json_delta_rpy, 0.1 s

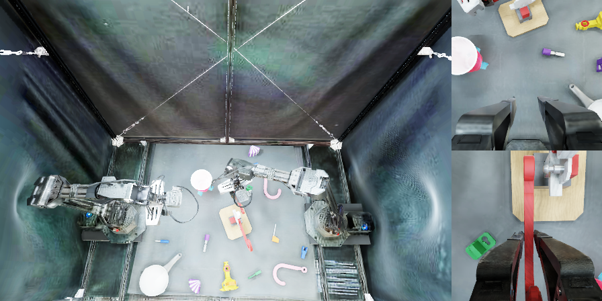R 104 -46 82, -37 -14 -92, -37 93 1, 9. L -4 211 300, 0 -39 -92, -100 0 0, 23. Camera -219 16 1240, 44 -1 -90, 1 -100 1

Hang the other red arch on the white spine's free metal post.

{"right": {"position": {"x": -1.6, "y": 1.5, "z": -1.6}, "rotation": {"roll": -0.2, "pitch": 0.0, "yaw": 0.2}, "grip": 0.00}}
